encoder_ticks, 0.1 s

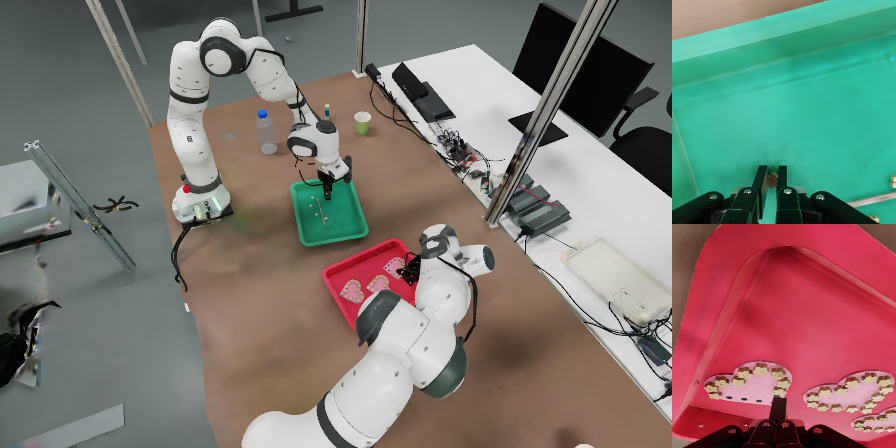R joints 15 51 16 -87 33 125 59, 522 -77 42, -39 52 -76, -80 -60 0, 0. L joints -1 18 -19 -143 18 160 -10, 435 363 21, 1 0 -100, -41 -91 0, 11. Camera 48 -609 1196, 24 56 -79, 92 -40 0
2223,2628,2234,1059,2424,3465,2719,0,2038,2252,1836,419,2257,3865,1930,11

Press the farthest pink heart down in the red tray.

2224,2649,2231,1075,2421,3467,2714,0,2057,2181,1783,410,2193,3824,1956,0
